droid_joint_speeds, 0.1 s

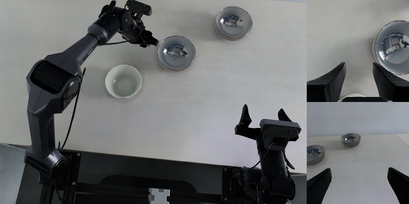R joints 1 9 -6 0 22 2, 187 -305 208, 94 -2 -33, -3 -100 -2, 95. L joints -25 119 -96 -12 49 6, 443 67 120, 26 -28 -92, -42 -89 15, 46. Camera -41 -6 938, 30 2 -95, 8 -100 0

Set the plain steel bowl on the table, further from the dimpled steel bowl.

[-0.11, 1.39, -1.14, 0.26, 0.22, -0.20, 0.16, -0.18, 0.43, -0.29, -0.06, -0.25, 0.05, 0.63]
